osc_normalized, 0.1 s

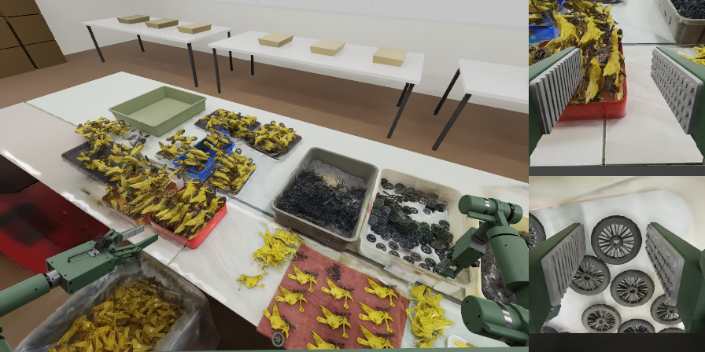R 487 -666 15, 0 0 -100, -77 63 0, 47. L 500 335 249, 78 -47 -41, -52 -85 0, 51. Base. Camera 112 1 834, 74 -2 -67, -1 -100 1

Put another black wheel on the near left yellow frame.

[0.000, 0.000, 0.000, -0.001, -0.001, 0.007, 0.00, 0.000, 0.000, 0.000, 0.000, 0.000, 0.000, -0.23, 0.000, 0.000, 0.000]
